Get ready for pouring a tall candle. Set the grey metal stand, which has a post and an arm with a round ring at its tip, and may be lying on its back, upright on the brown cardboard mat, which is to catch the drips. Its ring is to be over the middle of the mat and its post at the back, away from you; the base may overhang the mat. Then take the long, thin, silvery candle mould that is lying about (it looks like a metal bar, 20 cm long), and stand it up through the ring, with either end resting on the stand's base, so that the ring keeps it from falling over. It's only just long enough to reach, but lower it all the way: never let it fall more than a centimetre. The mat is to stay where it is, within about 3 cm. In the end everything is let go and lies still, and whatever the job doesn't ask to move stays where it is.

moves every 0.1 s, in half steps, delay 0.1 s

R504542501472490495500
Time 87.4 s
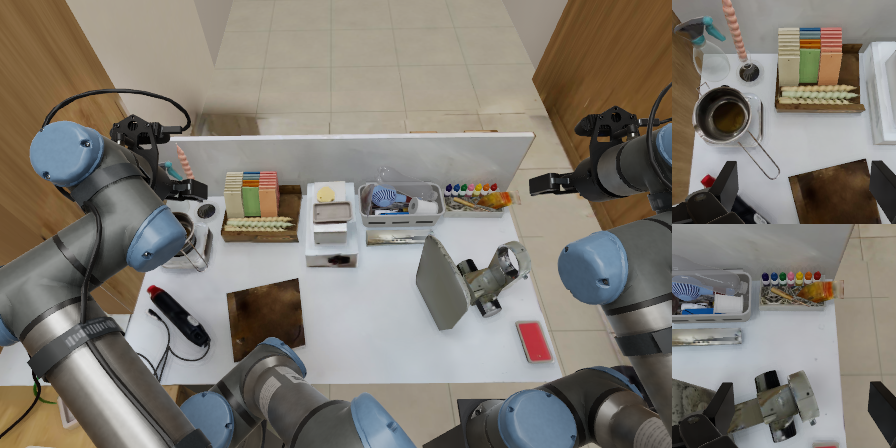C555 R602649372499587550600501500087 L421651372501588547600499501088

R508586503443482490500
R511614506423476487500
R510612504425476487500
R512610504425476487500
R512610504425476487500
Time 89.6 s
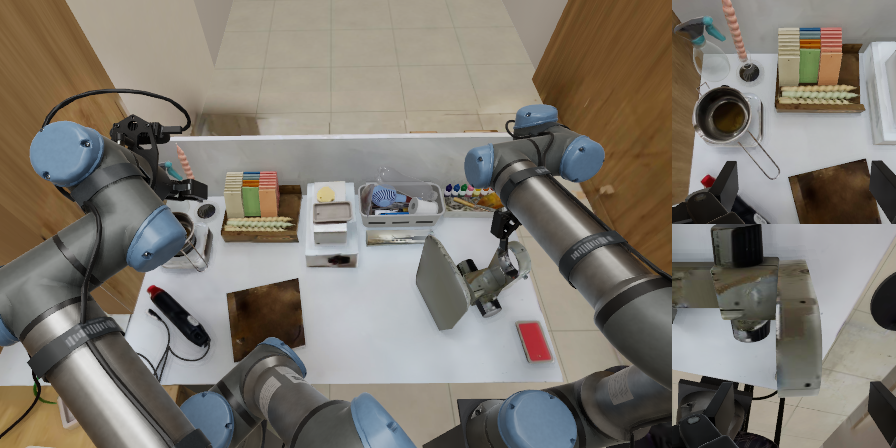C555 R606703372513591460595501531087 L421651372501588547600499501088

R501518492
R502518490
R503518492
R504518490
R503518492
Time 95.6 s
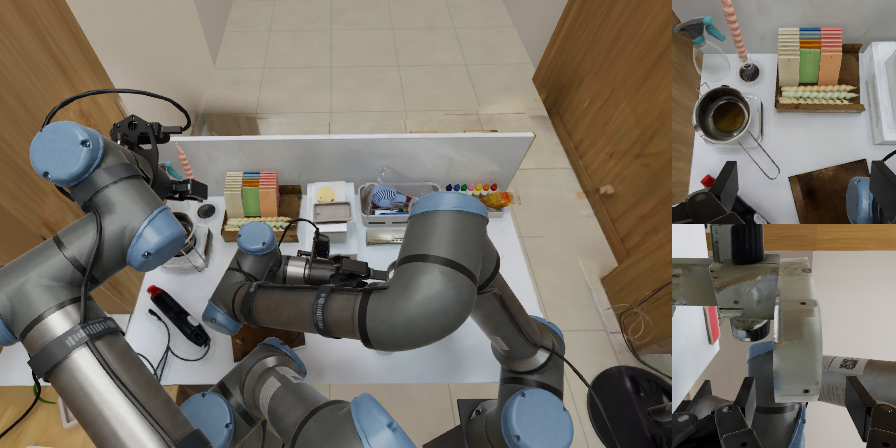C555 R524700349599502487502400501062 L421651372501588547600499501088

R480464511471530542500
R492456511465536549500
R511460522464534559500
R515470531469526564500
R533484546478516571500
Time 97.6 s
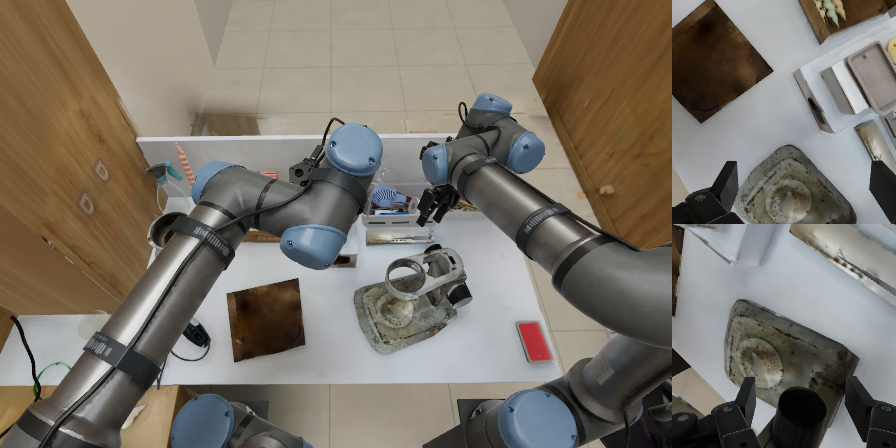C555 R555706392464588469572548551062 L498671363488597519541487590088

R553576533560480551500 L645538484488442486500
R553580533563480549500 L645538484488442486500
R554584531565480547500 L645538482490444486500
R556584532565480547500 L643538481490442486500
R546584530566480541500 L630540485490448486500
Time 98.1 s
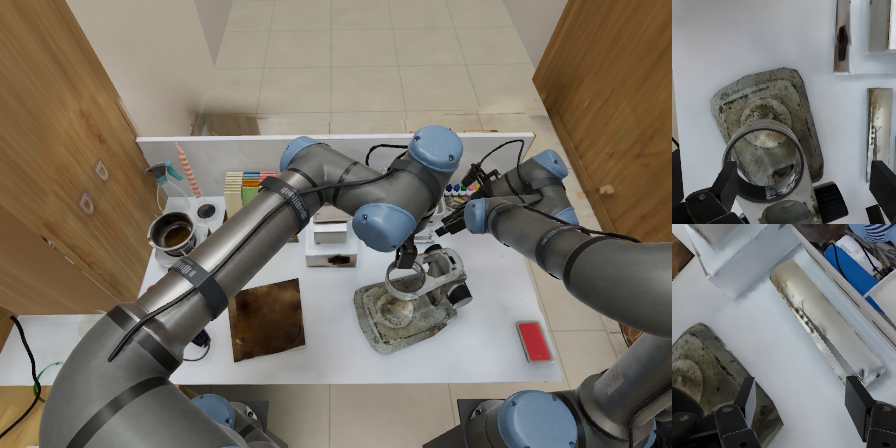C555 R567724400433574501542538582062 L531680359494600506495494600088

R536584528563482537500 L618544487490452488500
R510580526559488524500 L574554492493472493500
R493578527554490517500 L537562494497486495500
R487548516531496507500 L506544499
R495522507512498502500 L502518498
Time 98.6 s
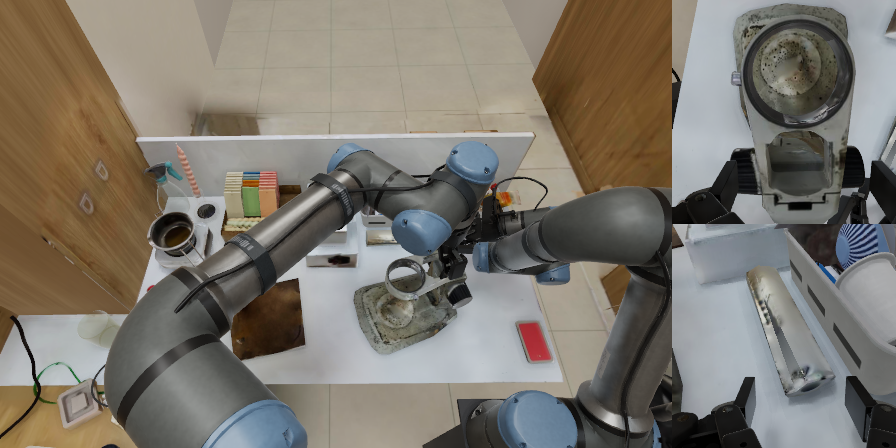C555 R571744407416550522526500597062 L550692357500600500469500595088

hold
hold
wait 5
R498500500 L502504500
R498502500 L502506500
R498504502 L502506500
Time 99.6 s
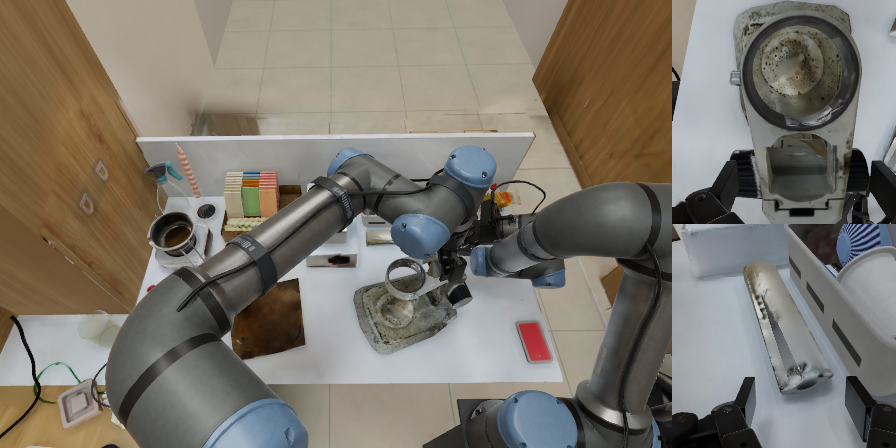C555 R571744407417550523526500597062 L550692357500600500469500595088

R498506502 L500506500
R496506501 L500508500
R496506501 L502508500
R498506502 L502508500
R498506502 L502506500
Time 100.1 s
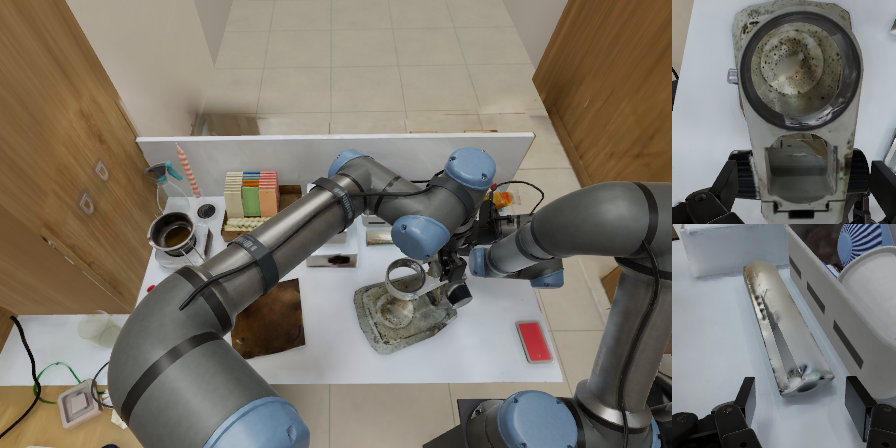C555 R570744407417550523526500597062 L551693357500600500469500595088

R497504504 L500506500
R497506504 L500506498500498500500
R497506504 L500508498
R498506502 L502508500
R496504501 L502508500
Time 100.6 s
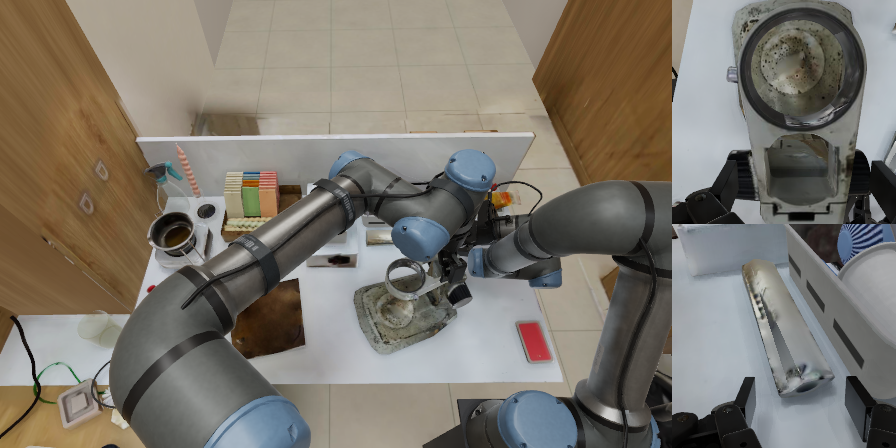C555 R570745408417550523526500597062 L551694357500600500468500595088

R498506502 L502508500
R497506504 L500506498
R497506504 L500506498
R497504504 L500506498
R498506502 L502506500
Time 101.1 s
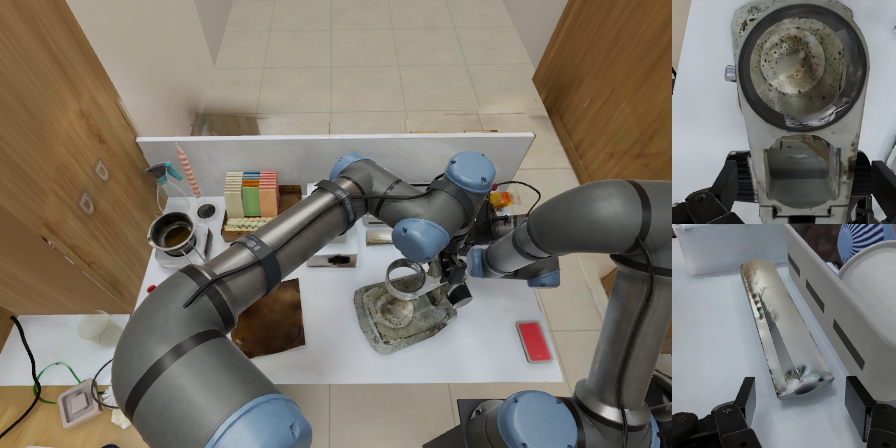C555 R569746408417550523526500597062 L551696357500600500468500595088

R498506502 L502508500
R496506501 L502508500
R495506503 L500508500
R497506504 L500508500
R497506504 L500508498
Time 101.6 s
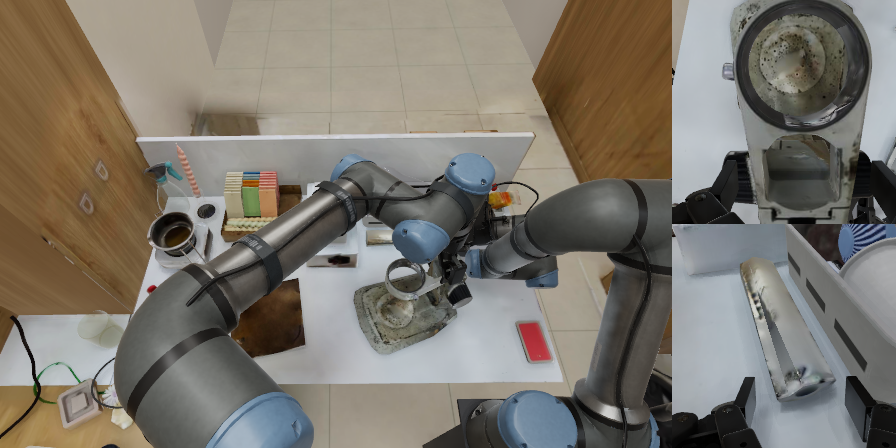C555 R568746408417550523526500597062 L552697358500600500468500595088

R498504502 L500506500
R498504502 L500506498
R498504502 L500506500
R498504502 L500508500
R496504501 L500508500
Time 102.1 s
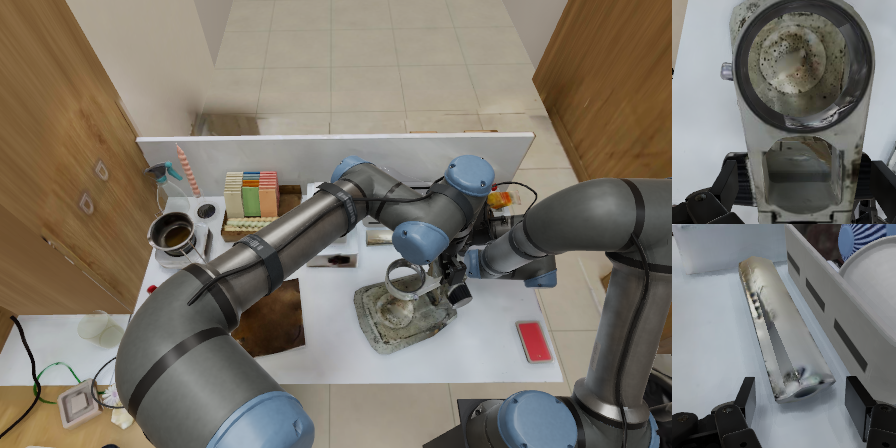C555 R568747409417550523526500597062 L552698358500600500468500595088

R498504502 L500508500
R496504501 L500508500
R498504502 L500508500
R498504502 L500508500
R498504502 L500506498
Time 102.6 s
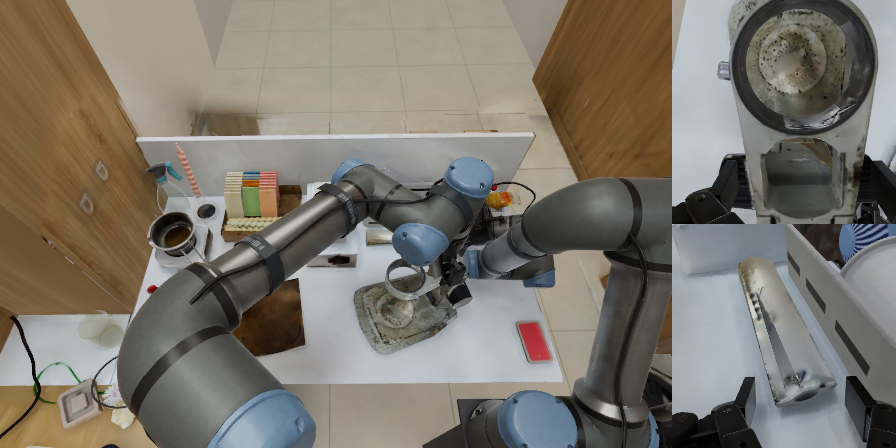C555 R567747409417550523526500597062 L552699358500600500468500595088

R498504502 L500508498
R498504502 L500508498
R498504502 L500508500
R498502502 L500506500
R496504501 L500508500
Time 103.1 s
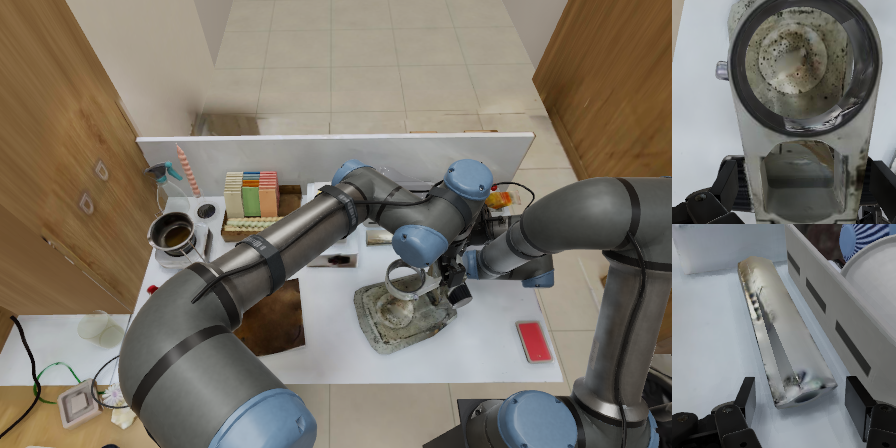C555 R566748409417550523526500597062 L552700358500600500468500595088

R498504502 L498508500
R498504502 L498508498
R498502502 L498506500
R498502502 L500506500
R498504502 L500506500
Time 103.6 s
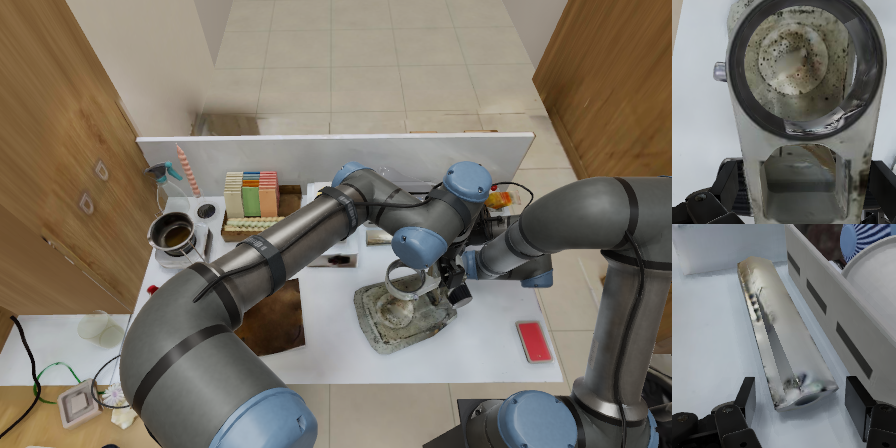C555 R565748409417550523526500597062 L552702358500600500468500595088

R498504502 L500508500
R496504501 L500508500
R496502501 L500508500
R498504502 L498508500
R498504502 L498506498
